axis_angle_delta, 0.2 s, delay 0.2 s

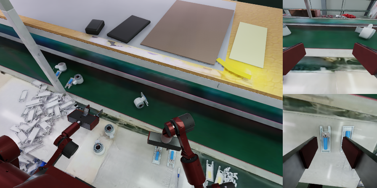R 405 -47 96, 11 3 -99, 18 -98 -1, 47. L 463 426 79, 93 1 -37, 2 -100 2, 92. Camera 84 -66 952, 56 25 -79, 40 -91 0

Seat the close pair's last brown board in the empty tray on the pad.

right position: -0.9 -2.1 3.0; rotation: 0.16 -0.99 0.00 5.7; gripper: 4.7
left position: 0.0 0.0 0.0; rotation: 0.00 0.80 -0.60 0.1
